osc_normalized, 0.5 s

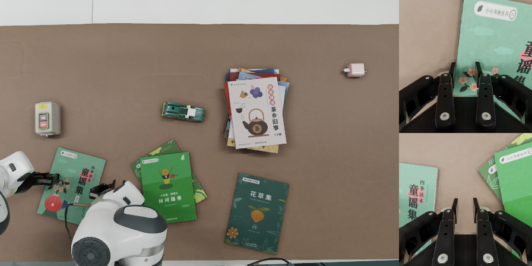R 387 259 59, 29 16 -94, -12 -97 -20, 26. L 412 495 15, 0 -13 -99, -14 -98 13, 32. Camera 455 11 861, 11 0 -99, -1 -100 0

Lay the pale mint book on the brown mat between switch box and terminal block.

[0.000, 0.000, 0.000, 0.000, 0.000, 0.000, 0.40, -0.020, -0.137, -0.004, 0.009, -0.003, 0.041, 0.28]
